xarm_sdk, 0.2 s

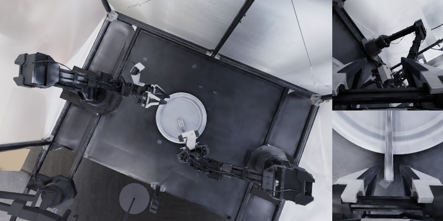R -68 -66 23, 16 14 -98, 65 -76 0, 33. L 85 129 233, 12 -99 6, -53 -1 85, 59. Camera -22 85 1027, 8 3 -100, 39 -92 0
right.set_servo_cartesian([-68.1, -66.2, 23.2, -179.9, -11.9, 40.8])
right.set_gripper_position(461)
left.set_servo_cartesian([84.5, 129.0, 233.0, 85.7, -31.5, 9.5])
left.set_gripper_position(829)

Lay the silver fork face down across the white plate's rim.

right.set_servo_cartesian([-69.7, -67.0, 44.7, -180.3, -12.1, 40.2])
right.set_gripper_position(849)
left.set_servo_cartesian([84.4, 129.0, 233.1, 85.7, -31.4, 9.4])
left.set_gripper_position(850)
